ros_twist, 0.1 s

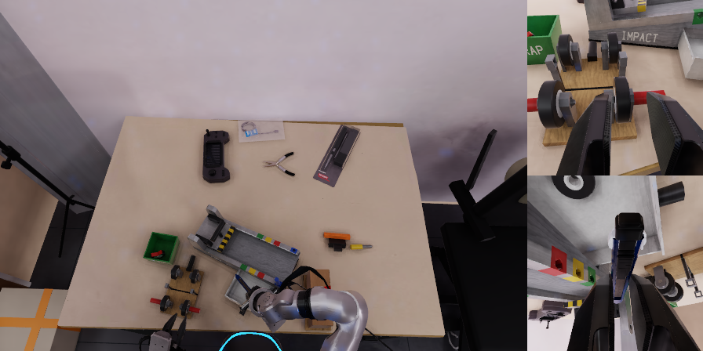R 233 26 105, 35 36 -87, -70 71 1, 13. L 156 224 75, 93 -24 -26, -25 -97 0, 25. Camera 67 -24 1099, 48 3 -88, 5 -100 -1

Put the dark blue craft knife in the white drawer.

right_twist: {linear: {x: 0.002, y: 0.001, z: -0.038}, angular: {x: 0.00, y: 0.00, z: 0.00}}
right_gripper: {position: 0.000}
left_twist: {linear: {x: 0.000, y: 0.000, z: 0.000}, angular: {x: 0.00, y: 0.00, z: 0.00}}
left_gripper: {position: 0.026}
